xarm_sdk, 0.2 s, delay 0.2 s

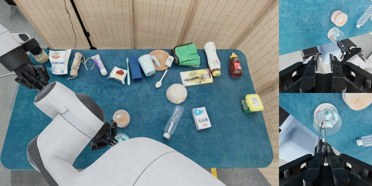R 277 109 201, -25 -42 -87, 82 -57 4, 3. L 425 361 317, -44 -48 -76, 19 -88 44, 24. Camera 236 2 844, 37 3 -93, 10 -100 0
right.set_servo_cartesian([276.7, 109.1, 201.1, 177.7, 29.1, 54.1])
right.set_gripper_position(32)
left.set_servo_cartesian([425.0, 360.9, 317.1, 149.7, 28.4, -3.3])
left.set_gripper_position(241)

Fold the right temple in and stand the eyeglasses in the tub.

right.set_servo_cartesian([275.0, 108.1, 200.5, 178.0, 29.4, 54.3])
right.set_gripper_position(3)
left.set_gripper_position(235)
